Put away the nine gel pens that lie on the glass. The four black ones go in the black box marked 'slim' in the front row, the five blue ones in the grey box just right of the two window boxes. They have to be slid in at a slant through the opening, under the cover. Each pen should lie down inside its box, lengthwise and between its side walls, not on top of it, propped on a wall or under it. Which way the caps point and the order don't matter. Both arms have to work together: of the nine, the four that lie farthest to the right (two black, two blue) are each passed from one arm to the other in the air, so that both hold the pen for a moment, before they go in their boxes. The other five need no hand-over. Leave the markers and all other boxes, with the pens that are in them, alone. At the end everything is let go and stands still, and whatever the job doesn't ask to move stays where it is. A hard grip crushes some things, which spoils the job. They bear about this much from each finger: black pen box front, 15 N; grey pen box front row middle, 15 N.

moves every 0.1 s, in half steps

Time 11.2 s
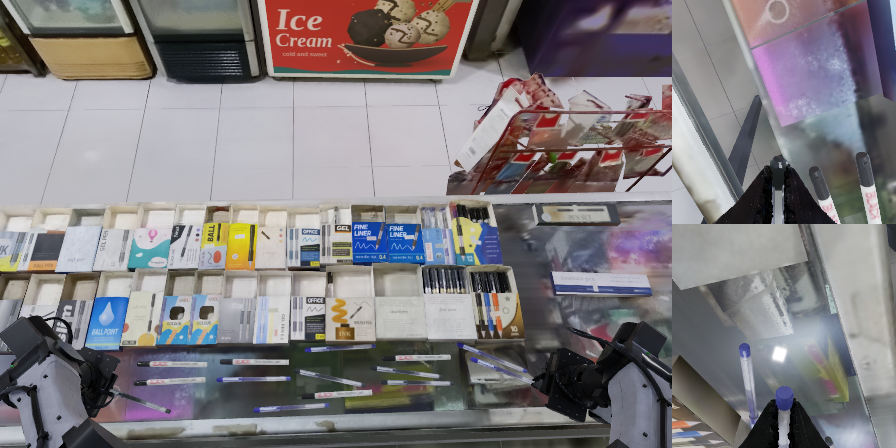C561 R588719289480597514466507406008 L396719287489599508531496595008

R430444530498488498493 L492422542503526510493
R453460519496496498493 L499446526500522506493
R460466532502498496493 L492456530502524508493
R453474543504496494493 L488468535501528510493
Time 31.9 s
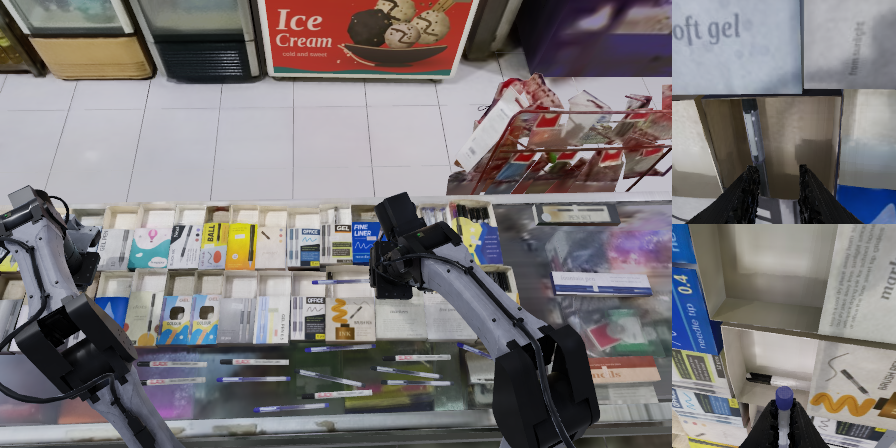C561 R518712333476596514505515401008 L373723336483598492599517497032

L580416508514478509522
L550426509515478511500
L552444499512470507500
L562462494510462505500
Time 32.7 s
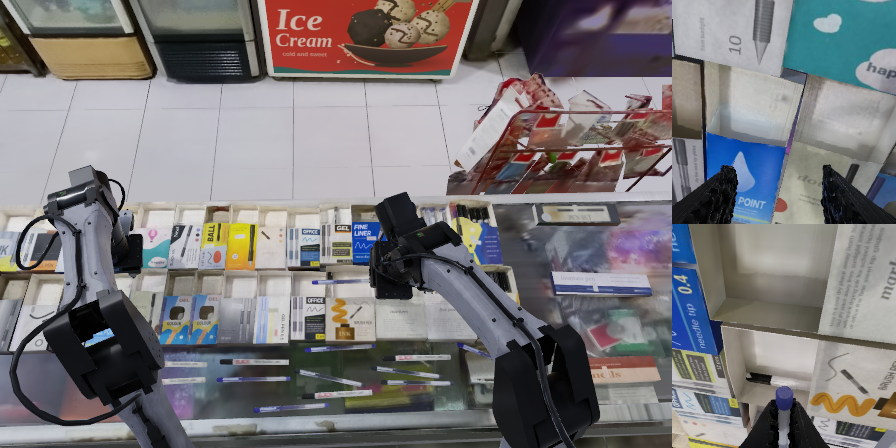C561 R518712333476596514505515401008 L396714339482598492596519521044

L573462482508454502500
L577464478506450500500
L571464478506454500500
L579464480506454500500
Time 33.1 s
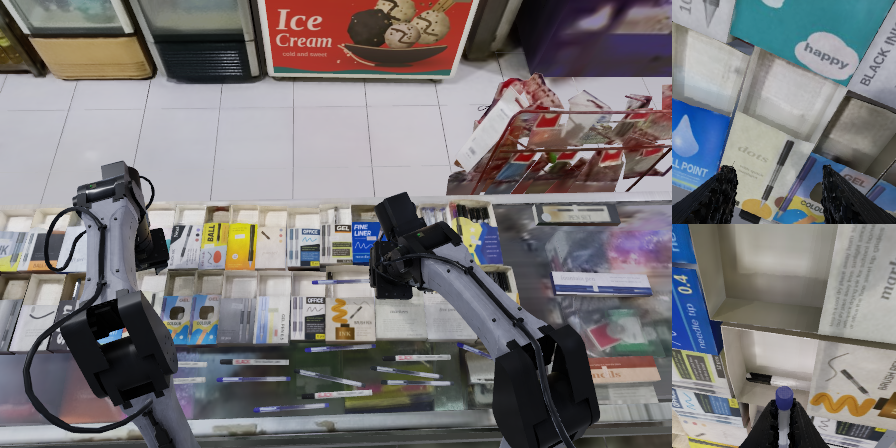C561 R518712333476596514505515401008 L407713339483598491591519537044

L585464479506452498500
L575466478506454498500
L581466479506452496500
L587468477506450496500
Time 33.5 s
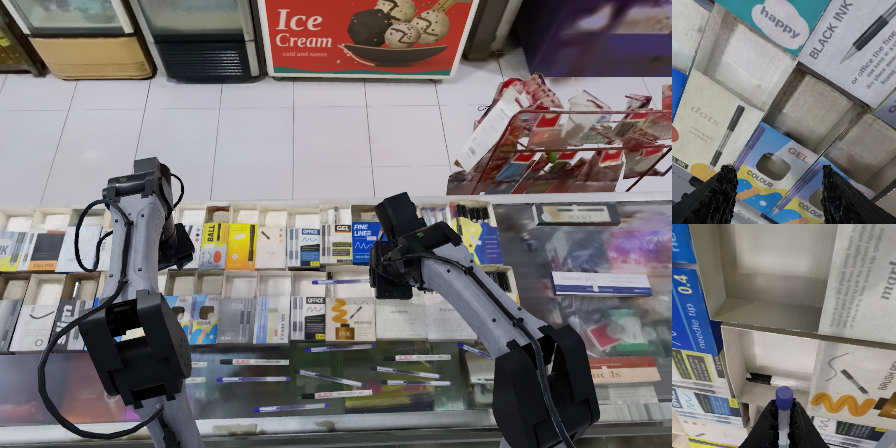C561 R518712333476596514505515401008 L419711339483598490582520553044

L580470474506454494500
L588468475506454494500
L590468475506450494500
L580468474504454494500
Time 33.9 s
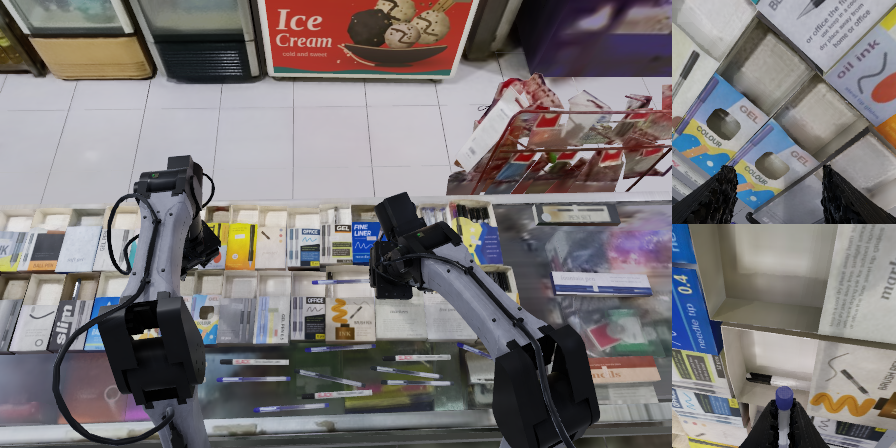C561 R518712333476596514505515401008 L431709339485598489572518567044

L584470473504452494500
L586470473504450494500
L578468474504454494500
L584466473504452494500
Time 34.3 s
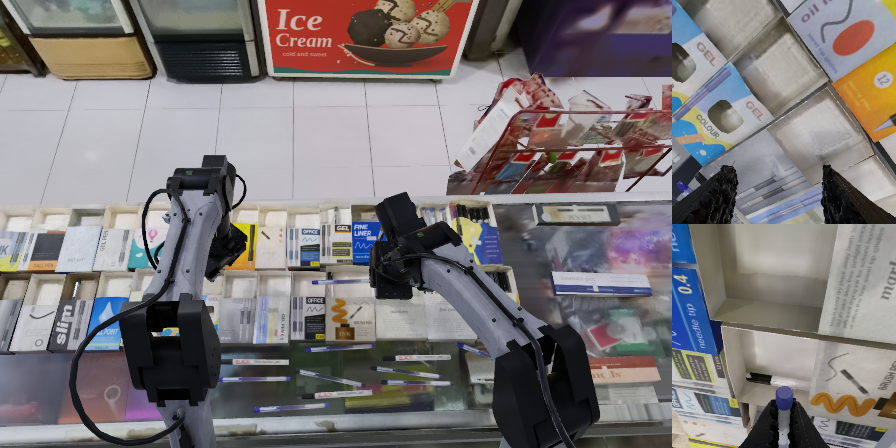C561 R518712333476596514505515401008 L444709338488599489559517579044

L586464473504450496500
L575462476504454496500
L581460479506452496500
L583458483508450496500
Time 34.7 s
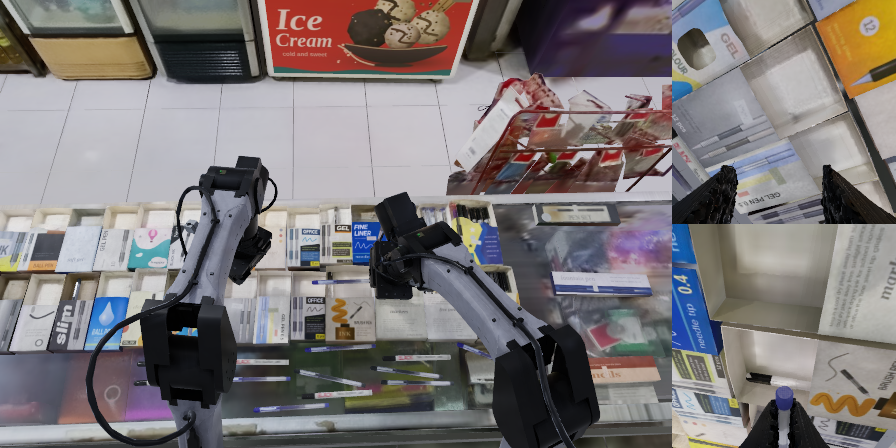C561 R518712333476596514505515401008 L457708337489599488544516588044

L573462482506452496500
L579462482504452494500
L581466481504450496500
L571472480502454496500
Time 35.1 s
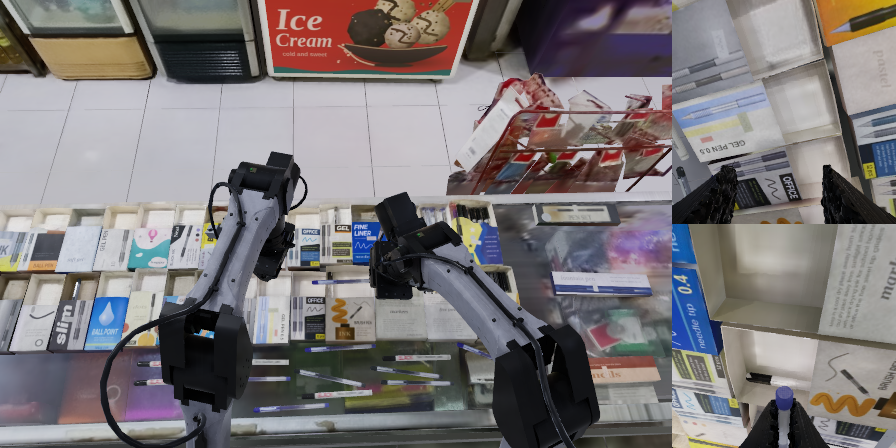C561 R518712333476596514505515401008 L469704337491599492528510596044

L577482476498452496500
L579488476496450496500
L571494480494452498500
L561516479492460498500
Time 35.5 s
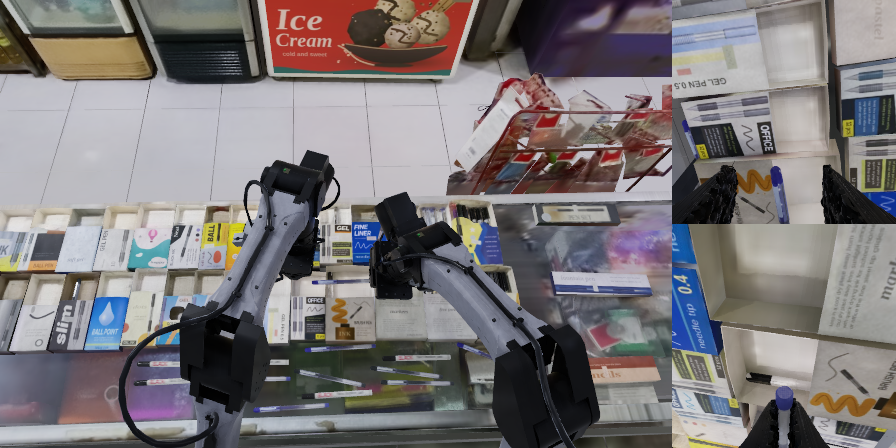C561 R518712333476596514505515401008 L482702337493600495511506599044

L547532479490468499500
L537538480490472499500
L531540484492478498500
L525536487494482498500
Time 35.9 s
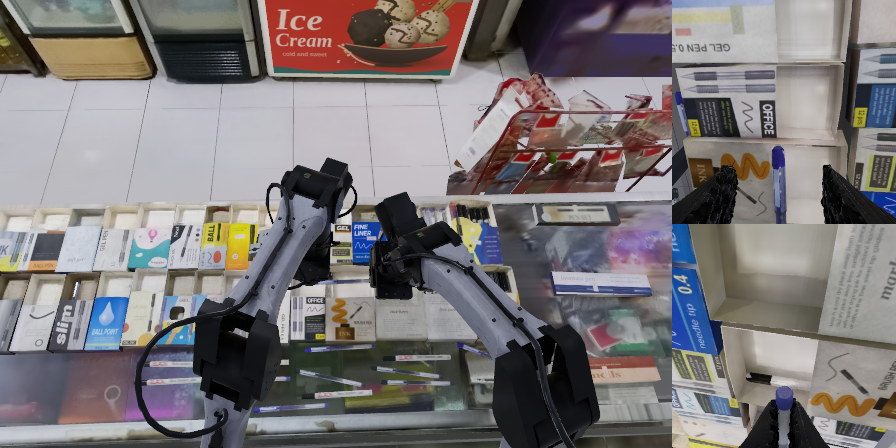C561 R518712333476596514505515401008 L487705335493599492502508600044

L521536491496486496500
L516534493496488496500
L514536493496490496500
L514534493496492496500
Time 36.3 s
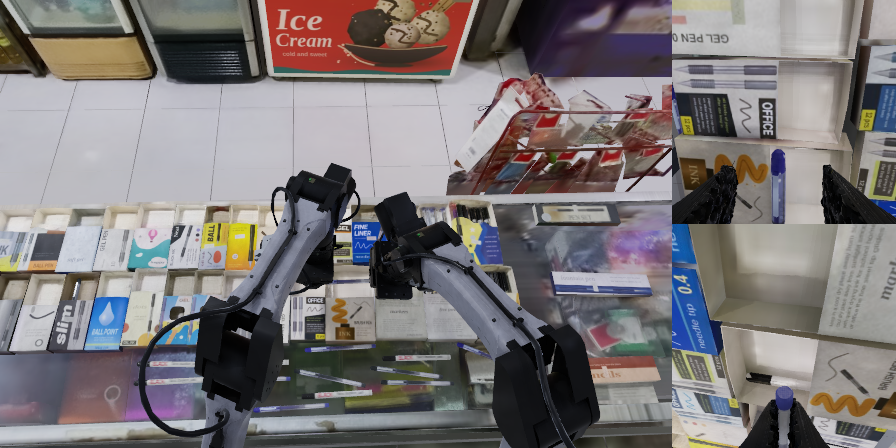C561 R518712333476596514505515401008 L488708335493599492499508600044

L514534495496494496500
L516532493496494496500
L514532493496494496500
L513526491496494498500
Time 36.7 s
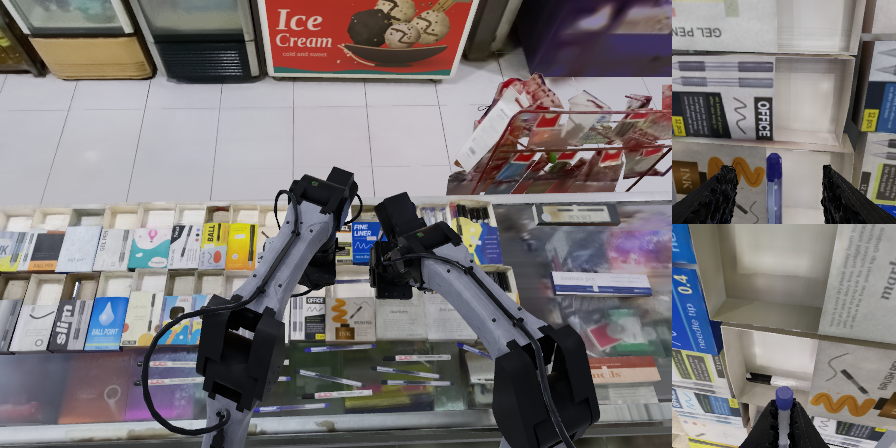C561 R518712333476596514505515401008 L489711335493599492499508600044

L511522491496494498500
L508518492496494496500
L507518490494494496500
L507518490494494498500
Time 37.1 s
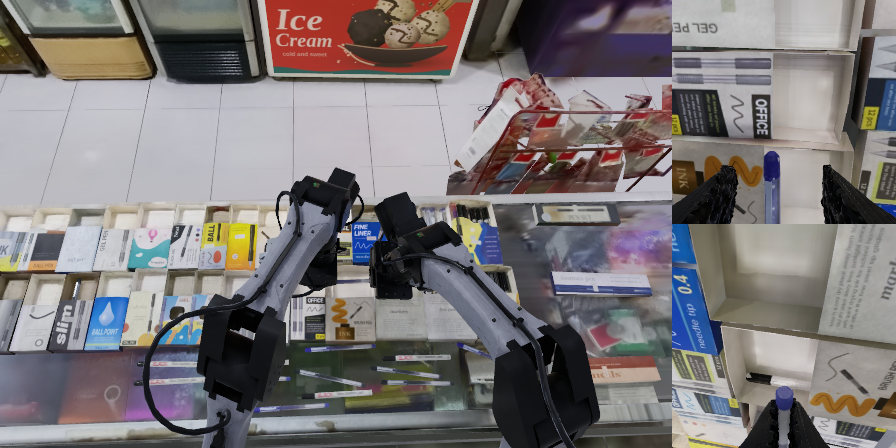C561 R518712333476596514505515401008 L490711335493600493499507600044

L505516490494494498500
L505516490494494498500
L505514490494494498500
L505514490494494498500
L505514490494494498500
L505514490494494498500
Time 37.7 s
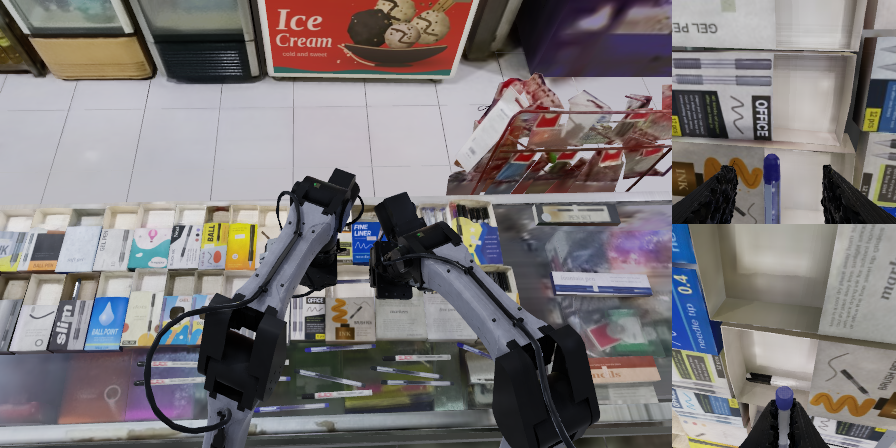C561 R518712333476596514505515401008 L490712335493599492498508600044

L505512490496494496500
L505512490496496498500
L504508492
L504504498
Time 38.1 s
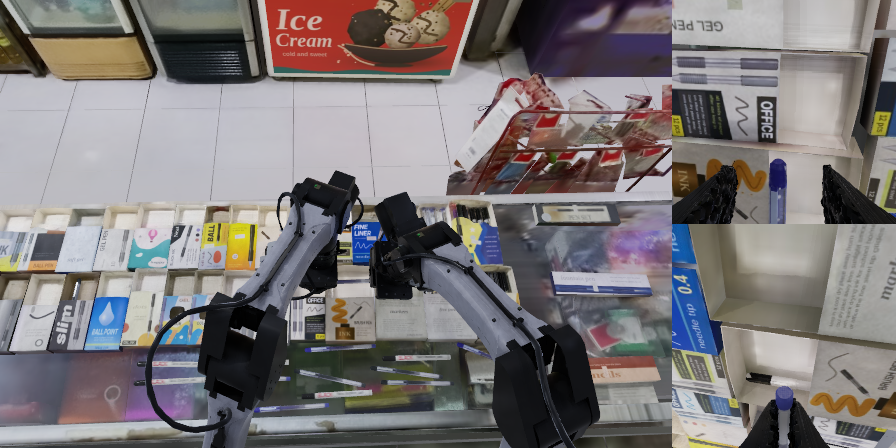C561 R518712333476596514505515401008 L490713334494599490497509600044

L504504498
L504504498
L504504498
L504504498
L504502498
L502504496
L502502496
